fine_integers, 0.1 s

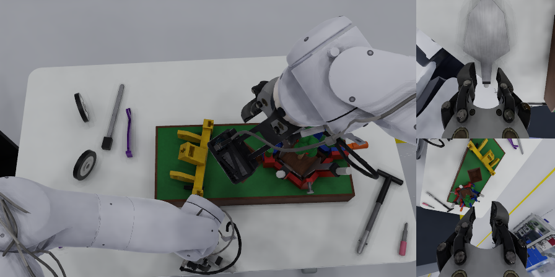R 415 -33 432, 26 21 -94, 79 52 33, 30. L 276 70 26, -4 -6 -100, 83 -55 0, 41. Camera 139 72 1019, 39 -2 -92, -6 -100 0
41468,-3271,43210,14017,26245,4612,2960,27601,6987,2632,27363,14661,-976,4123

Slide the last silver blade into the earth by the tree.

41451,-3251,43220,14030,26248,4612,3100,27531,6883,1951,27404,14621,-997,4118
